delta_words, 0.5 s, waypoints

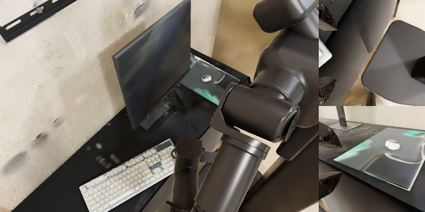R 384 1001 781, -81 57 13, 57 82 -9, 46. L 107 1036 427, 7 98 20, -20 21 -96, 85. Camera 1062, -2 82 58, 100 2 0

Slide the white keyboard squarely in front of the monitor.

R right 4 up 2 near 2 open 6 L left 17 down 15 away 21 tipright 1 open 1
